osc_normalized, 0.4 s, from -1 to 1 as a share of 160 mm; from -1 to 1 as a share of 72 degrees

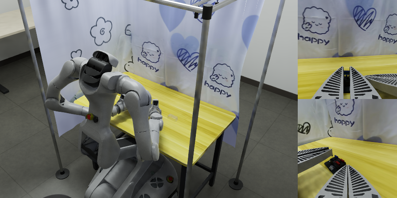R 466 68 19, 68 65 -34, 66 -74 -10, 0. L 454 142 62, 99 -11 -11, -11 -99 0, 17. Camera -849 -995 1239, 63 53 -56, 64 -77 0

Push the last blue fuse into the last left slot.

[0.000, 0.000, 0.000, 0.000, 0.000, 0.000, 1.00, -0.003, 0.002, -0.059, 0.000, 0.000, 0.000, 0.79]
